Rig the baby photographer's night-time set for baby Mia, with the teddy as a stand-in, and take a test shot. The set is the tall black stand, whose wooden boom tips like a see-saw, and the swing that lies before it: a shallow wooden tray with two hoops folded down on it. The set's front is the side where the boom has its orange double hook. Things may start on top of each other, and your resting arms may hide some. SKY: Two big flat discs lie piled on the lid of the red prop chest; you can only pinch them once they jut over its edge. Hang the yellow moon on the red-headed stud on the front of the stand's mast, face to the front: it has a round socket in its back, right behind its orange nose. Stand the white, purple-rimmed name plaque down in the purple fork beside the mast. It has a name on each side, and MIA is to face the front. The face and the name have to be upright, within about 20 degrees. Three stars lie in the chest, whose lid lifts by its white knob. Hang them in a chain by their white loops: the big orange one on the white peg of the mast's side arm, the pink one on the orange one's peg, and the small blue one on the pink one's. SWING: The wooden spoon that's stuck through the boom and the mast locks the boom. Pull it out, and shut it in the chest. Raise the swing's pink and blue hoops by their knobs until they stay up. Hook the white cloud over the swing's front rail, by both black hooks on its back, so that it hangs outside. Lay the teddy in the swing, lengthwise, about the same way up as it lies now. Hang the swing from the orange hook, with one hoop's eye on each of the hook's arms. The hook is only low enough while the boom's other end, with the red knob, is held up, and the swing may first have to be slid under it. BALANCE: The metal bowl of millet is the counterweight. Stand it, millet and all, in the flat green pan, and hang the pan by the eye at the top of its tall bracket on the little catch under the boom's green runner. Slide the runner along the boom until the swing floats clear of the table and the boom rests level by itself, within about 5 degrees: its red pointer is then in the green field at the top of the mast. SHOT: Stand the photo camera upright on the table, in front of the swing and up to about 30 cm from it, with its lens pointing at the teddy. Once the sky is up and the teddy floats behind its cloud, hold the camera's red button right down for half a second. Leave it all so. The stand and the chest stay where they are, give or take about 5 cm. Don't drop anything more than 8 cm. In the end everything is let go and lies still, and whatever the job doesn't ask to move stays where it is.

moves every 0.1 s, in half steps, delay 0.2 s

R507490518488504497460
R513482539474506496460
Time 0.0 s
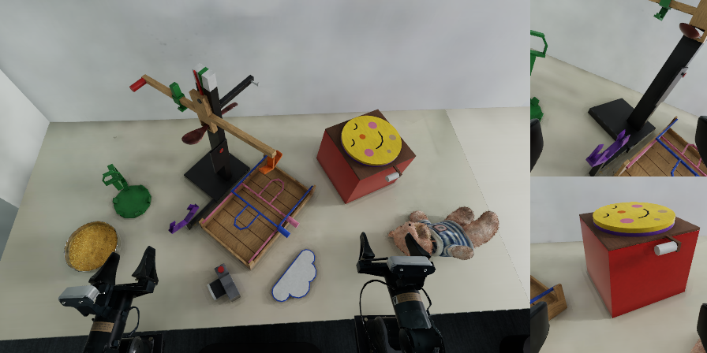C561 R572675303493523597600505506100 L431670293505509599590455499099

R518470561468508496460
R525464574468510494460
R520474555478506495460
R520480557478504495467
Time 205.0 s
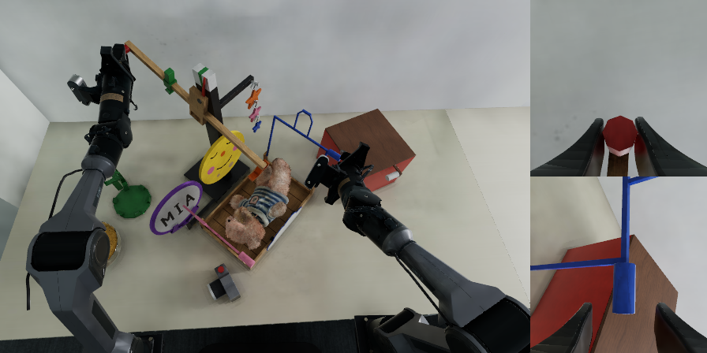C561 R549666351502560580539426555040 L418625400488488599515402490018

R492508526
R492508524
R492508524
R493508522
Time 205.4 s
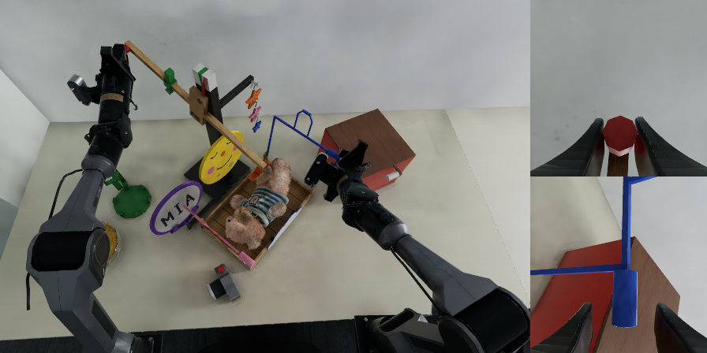C561 R549667354502560580539426554040 L418625400488488599515402490018

R493506518
R491502513
R491500509
R491498509
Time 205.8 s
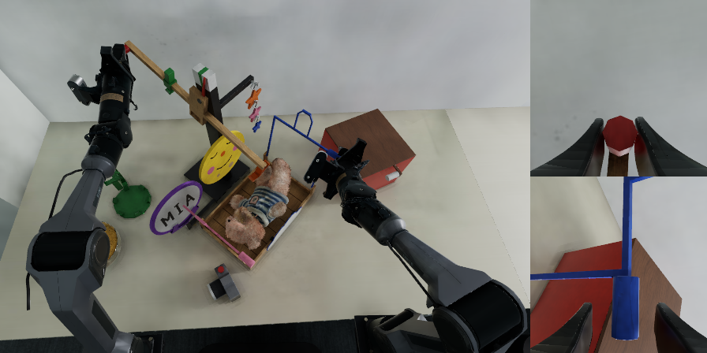C561 R549669356502560580539426554040 L418625400488488599515402490018

R491498507
R491500507
R494500506
R496500504
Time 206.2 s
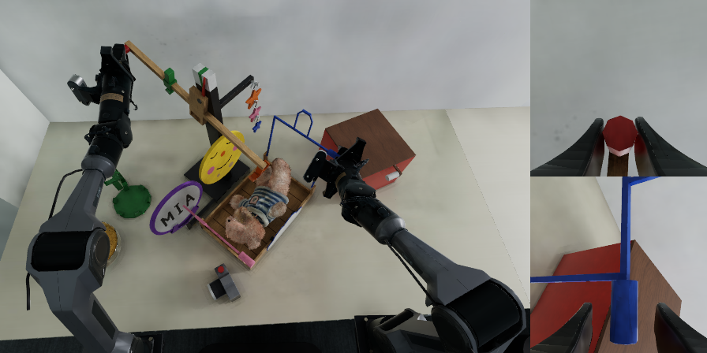C561 R549669357501560580539426554040 L418625400488488599515402490018

hold
hold
hold
hold
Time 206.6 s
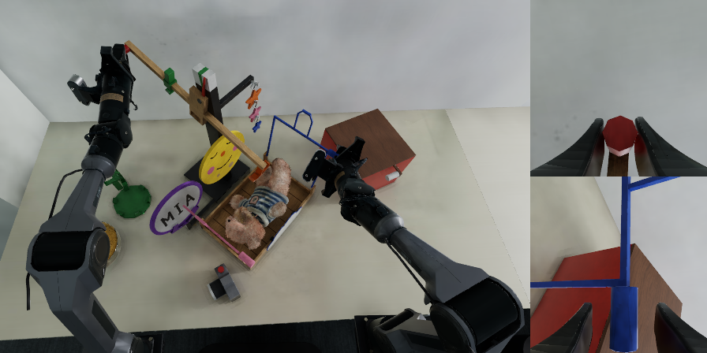C561 R548669357501560580540426554040 L418625400488488599515402490018

R500500500500500500481
R500500500500500500481
R500500500500500500491
hold
hold
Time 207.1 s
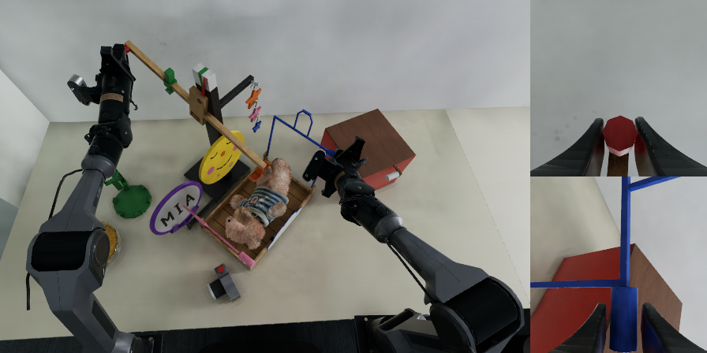C561 R548669357501560580540426554022 L418625400488488599515402490018

hold
R485498481
R468496462
R458500445
R456504435
R456510433
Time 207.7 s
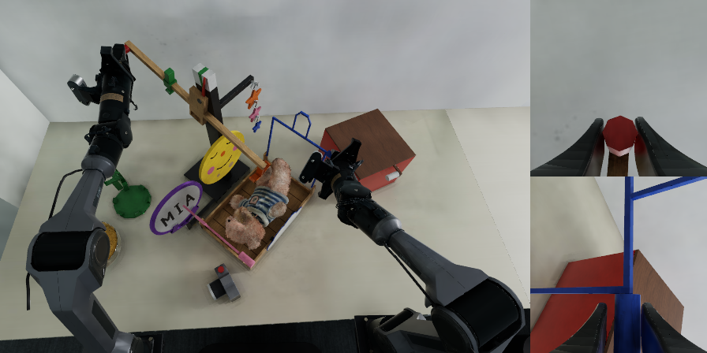C561 R544668355500559581540426555021 L418625400488488599515402490018

R458516433
R477512452
R483512459
R482512463
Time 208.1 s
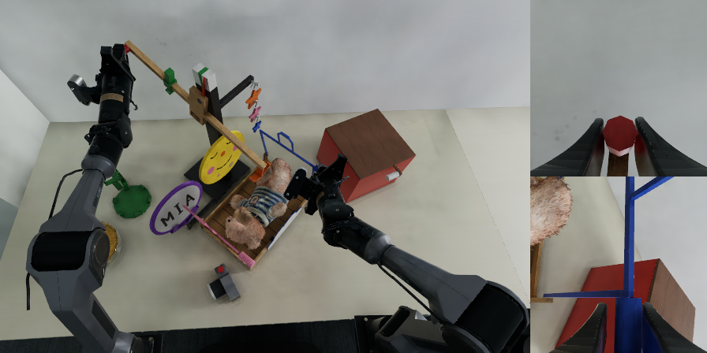C561 R536670345499560580540427555021 L418625400488488599515402490018

R490510469
R492512473
R494514474
R494516474
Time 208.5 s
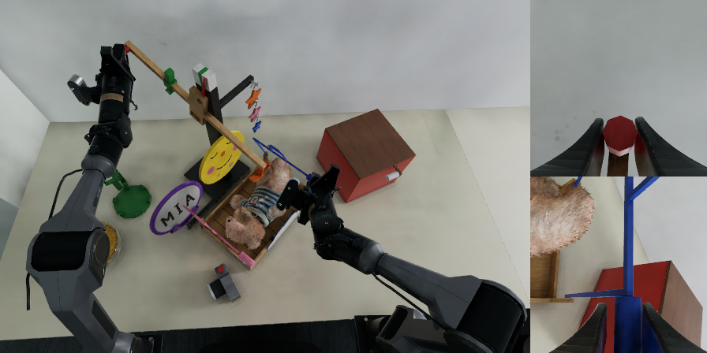C561 R532671340499560580540427555021 L418625400488488599515402490018

R495516478
R497516482
R501514486
R501514486
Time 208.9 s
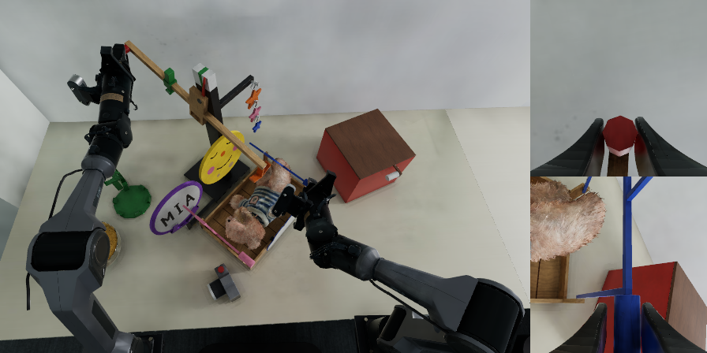C561 R529673337499559581541427554021 L418625400488488599515402490018

R501516486
R501516484
R501516486
R505512488
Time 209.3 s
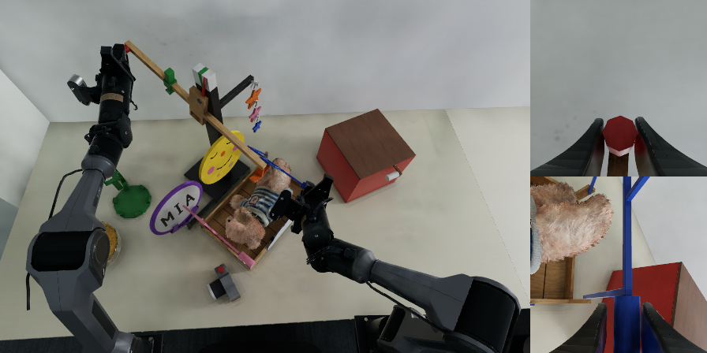C561 R528674335499559581541427554021 L418625400488488599515402490018

R507508492
R508506495
R508506495
R508506495
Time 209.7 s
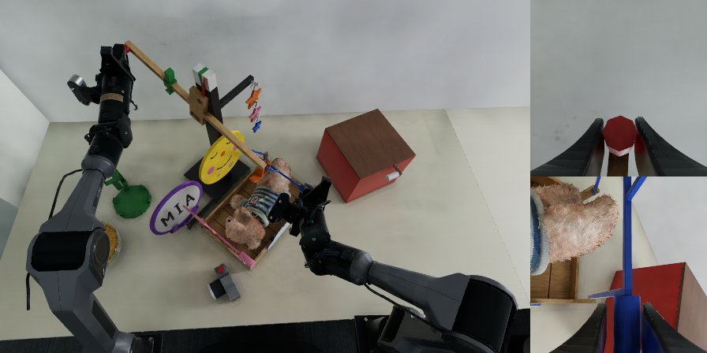C561 R527675334499559580541427554021 L418625400488488599515402490018

R508506495
R508506497
R504504498
hold
hold
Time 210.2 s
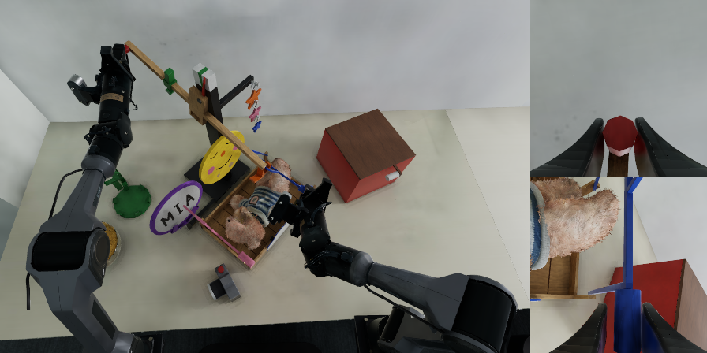C561 R528675334500559580540426554021 L418625400488488599515402490018

hold
R500500500500500502519
R500500500500500502519
R500500500500500502509
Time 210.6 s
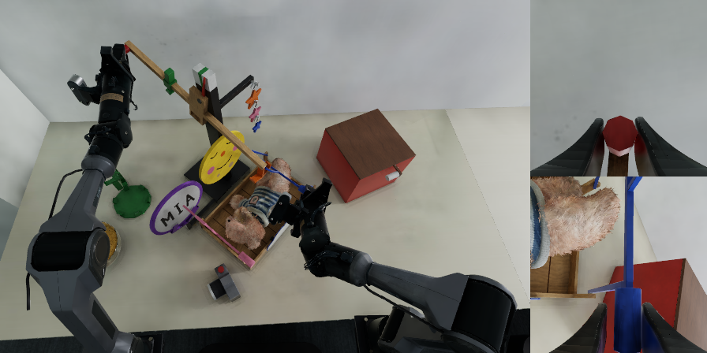C561 R528676334501559580540426554026 L418625400488488599515402490018

hold
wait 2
R498482476
R497468452
R497452430493498512500
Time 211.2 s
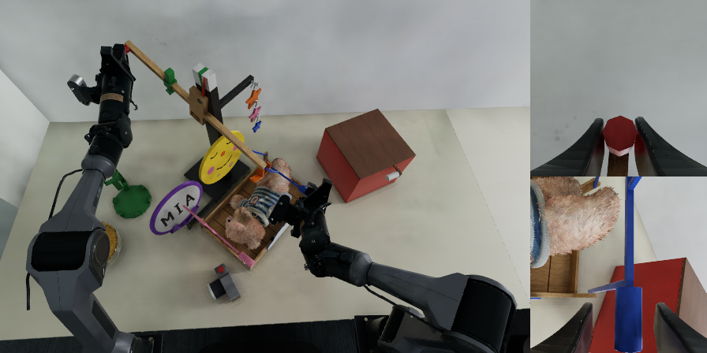C561 R528676333501559581540426554040 L418625400488488599515402490018

R499448420487496521500
R493452419475492538500
R485454423469490550500
R469458426460492555500
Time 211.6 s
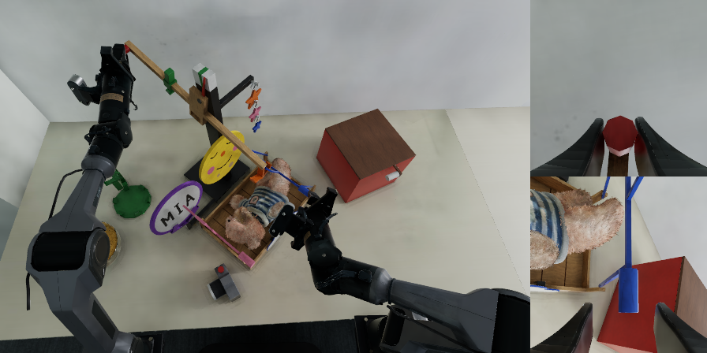C561 R527668323494562578544432558040 L418625400488488599515402490018

R453458425456492557500
R441462426452494553500
R437464426449496551500
R425470423445496546500
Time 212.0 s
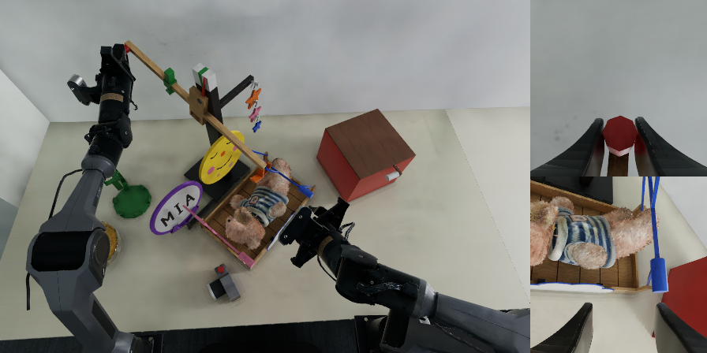C561 R524662311473573563559461571040 L418625400488488599515402490018

R415474418443496542500
R411488422448494531500
R409506428453492519500
R416516436461490509500
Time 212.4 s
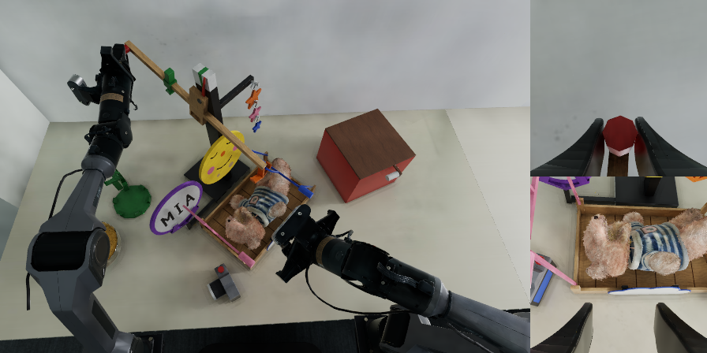C561 R514658299454580539564500577040 L418625400488488599515402490018

R422518445470490504500
R448508464482494503500
R471498480490496503500
R487492491496498504500
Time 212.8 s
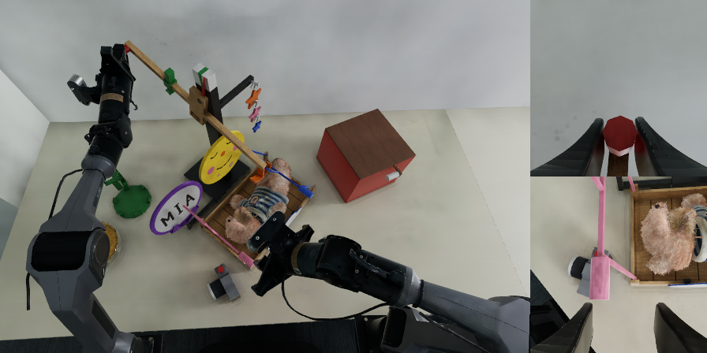C561 R502662291449584520560518578040 L418625400488488599515402490018

R490490493
R490492495
R490492495
R492494497
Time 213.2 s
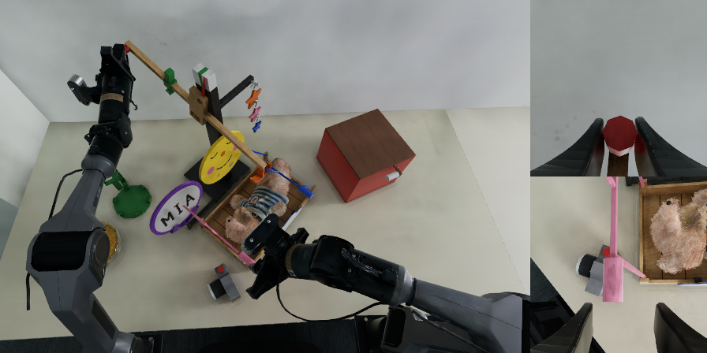C561 R500662290449584518560520577040 L418625400488488599515402490018

R494496498
R496498500
hold
hold
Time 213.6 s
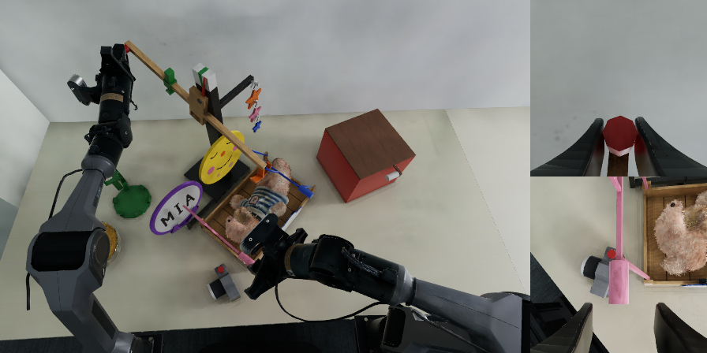C561 R499661289448584517560521577040 L418625400488488599515402490018

hold
hold
R488514503
R480528507
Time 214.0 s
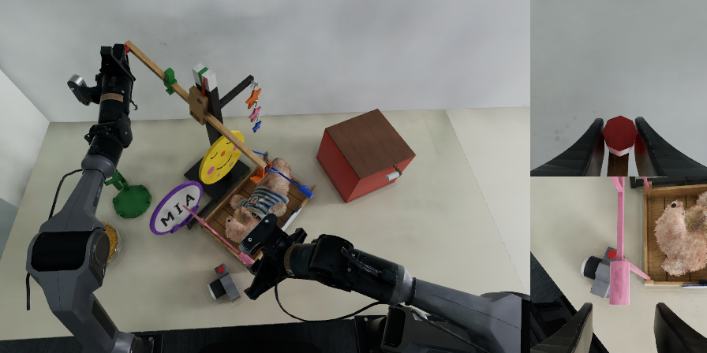C561 R499661289448584517560521578040 L418625400488488599515402490018

R475534508
R484526505
R488526503
R492524503
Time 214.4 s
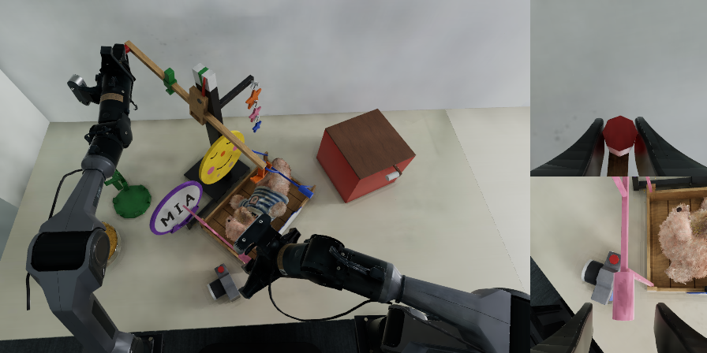C561 R496664290448584517559521578040 L418625400488488599515402490018

R492526503
R494524504
R494522504
R494522506
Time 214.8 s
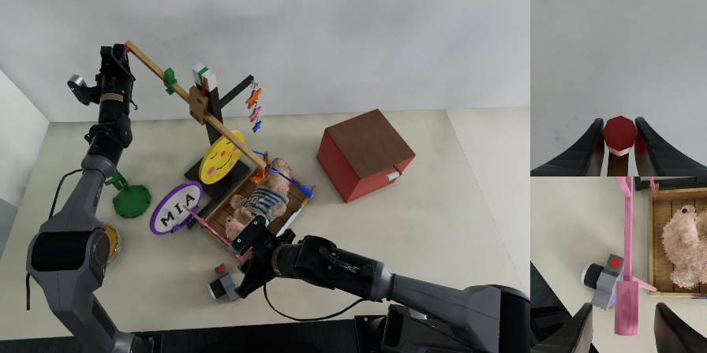C561 R494667291448584517559521578040 L418625400488488599515402490018

R494522506
R498518504
R502514502
R504510500
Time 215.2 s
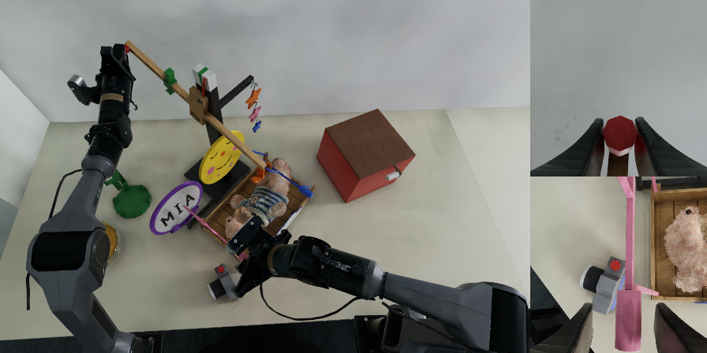C561 R492670291448584517559521578040 L418625400488488599515402490018

R504508500
R504508502
R504508500
R504506500
R502504502
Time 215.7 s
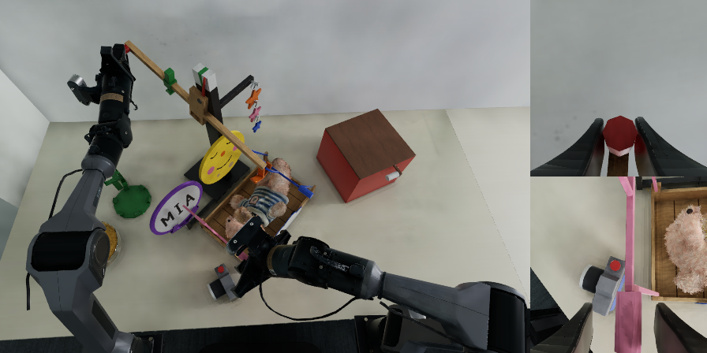C561 R492671291448584517559521578040 L418625400488488599515402490018

hold
hold
hold
R502500502500500502481
R500500500500500502481
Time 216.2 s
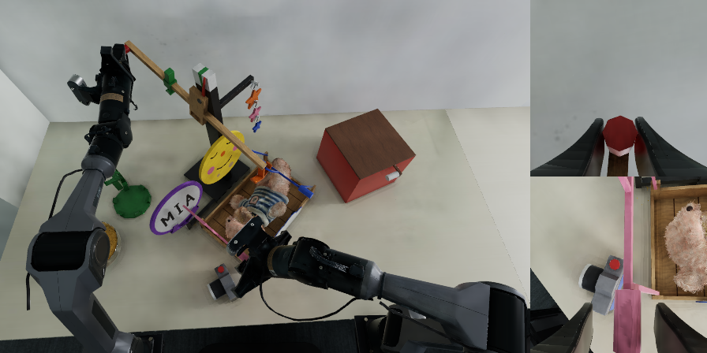C561 R492671291448584517559522578040 L418625400488488599515402490018

R500500500500500502491
hold
hold
hold
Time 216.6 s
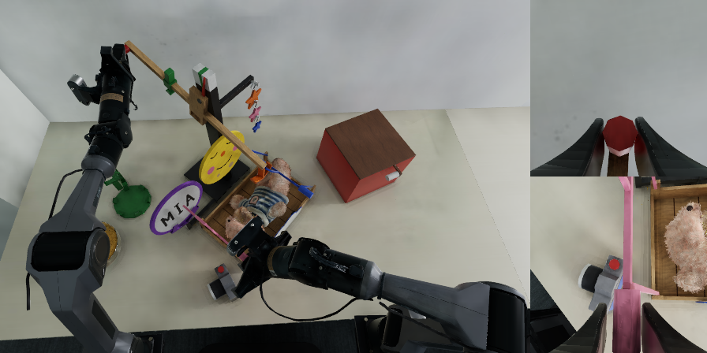C561 R492672291448584517559522578021 L418625400488488599515402490018

R519496519500500500492
R537494541500500500492
R550498557
R556502564
R539502543
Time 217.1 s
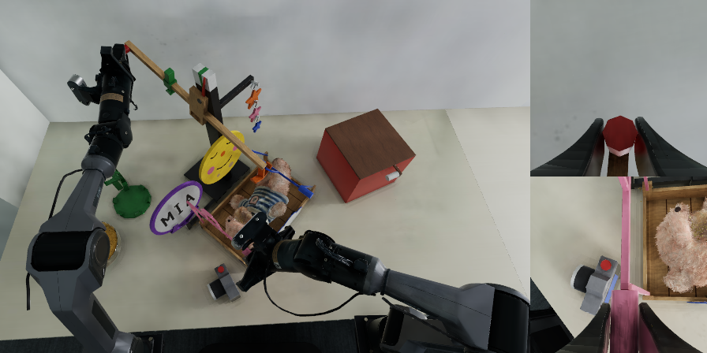C561 R496672295447583517559522578017 L418625400488488599515402490018

R536508536500500498506
R538510537
R538512535
R534512528
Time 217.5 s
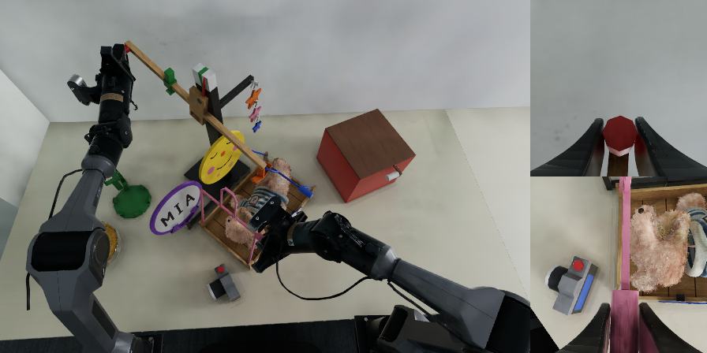C561 R502673304448584517559521578017 L418625400488488599515402490018

R529512522
R527514520
R517510513
R515510513
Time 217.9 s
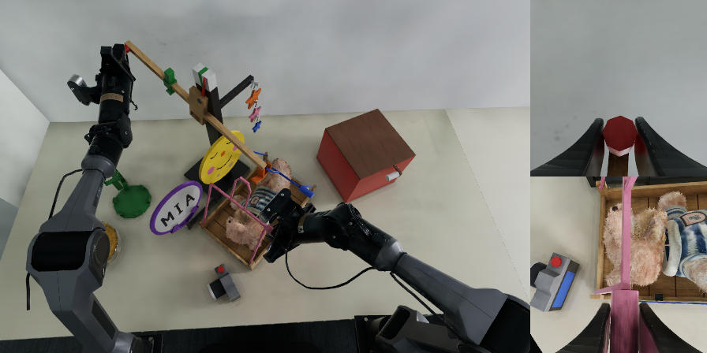C561 R508675309448584517558521579017 L418625400488488599515402490018

R513510515
R513512515
R509508511
R509508511498502500514
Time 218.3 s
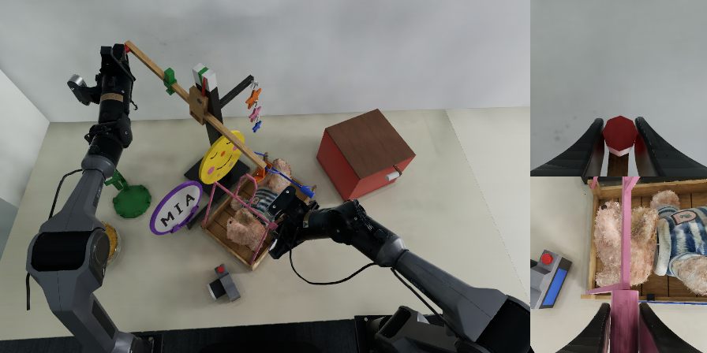C561 R510676311448584516558521579017 L418625400488488599515402490018

R509510511498502500505
R511512513
R511514513
R507512509
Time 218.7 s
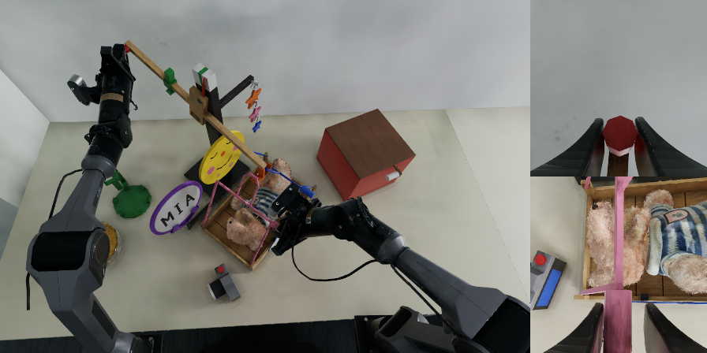C561 R512677313447583517559521578024 L418625400488488599515402490018

R504508504
R500506502
R500504500
R500506500
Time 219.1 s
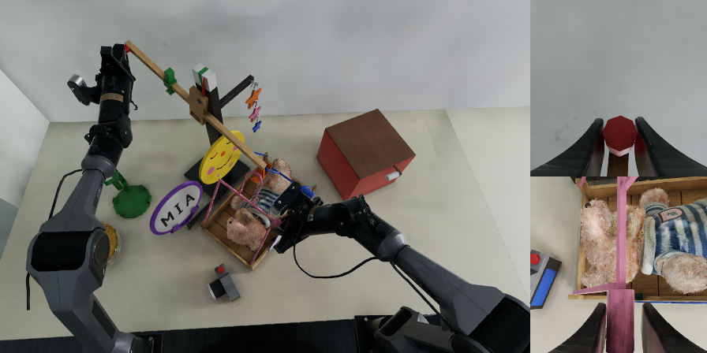C561 R513678314447583517559521578022 L418625400488488599515402490018

R500504500
hold
hold
hold
hold
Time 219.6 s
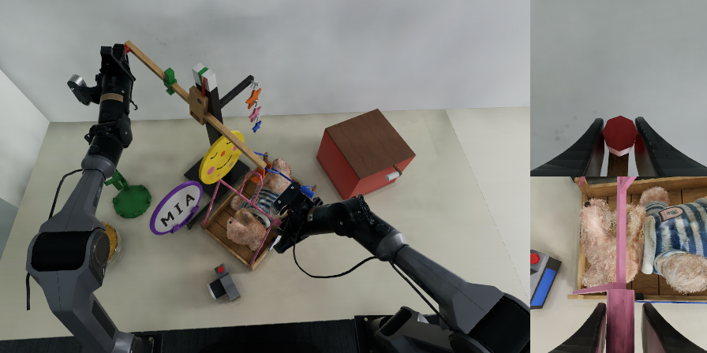C561 R513678314448584516559522578022 L418625400488488599515402490018

R500500500500500500518 L500508500
R500500500500500500518 L500516500
R515476493500500500509 L500524502
R529450488 L500530502
R553430484504508502500 L498526502
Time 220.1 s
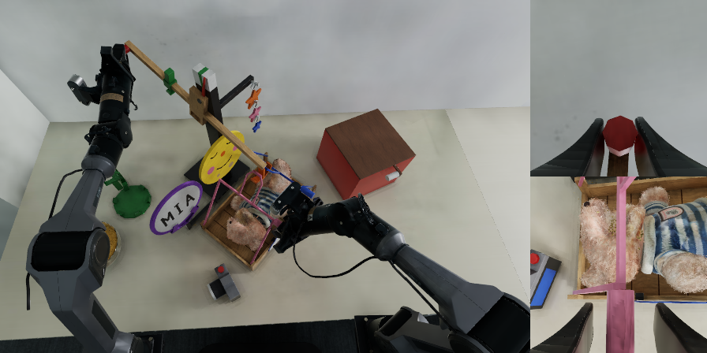C561 R513678314448584516559522578040 L418625400488488599515402490018

R571418485510516503500 L498522500
R595426490518530503500 L500518500
R611438495524542504500 L500516500
R624456498528552502500 L500514500
